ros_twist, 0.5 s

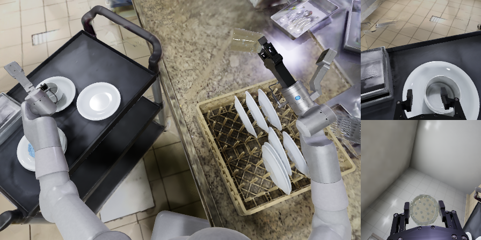R 617 -40 522, 60 72 35, 50 0 -86, 50. L 505 792 170, 44 67 -60, 84 -54 1, 50. Camera 121 80 1026, 41 9 -91, 22 -98 0

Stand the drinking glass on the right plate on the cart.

right_twist: {linear: {x: 0.000, y: -0.001, z: 0.000}, angular: {x: 0.00, y: 0.00, z: 0.00}}
right_gripper: {position: 0.009}
left_twist: {linear: {x: 0.265, y: -0.330, z: 0.066}, angular: {x: -0.40, y: -0.61, z: -0.63}}
left_gripper: {position: 0.050}
